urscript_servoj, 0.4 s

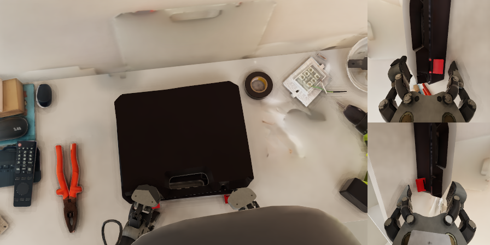R joints 68 39 -137 -119 -150 13 28, 226 -101 58, 79 45 -42, 47 -1 88, 93. L joints 32 -50 45 -113 129 42 -64, 253 83 50, 77 -48 -41, -47 0 -88, 95. Camera 189 20 1020, 24 -3 -97, -11 -99 0
servoj([1.1834, 0.6748, -2.3970, -2.0822, -2.6177, 0.2265, 0.4802]) # right
rq_move(58) # right
servoj([0.5554, -0.8794, 0.7921, -1.9686, 2.2602, 0.7403, -1.1104]) # left
rq_move(54) # left

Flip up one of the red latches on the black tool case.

rq_move(57) # right
servoj([0.5455, -0.8601, 0.7457, -1.9530, 2.1959, 0.7189, -1.0358]) # left
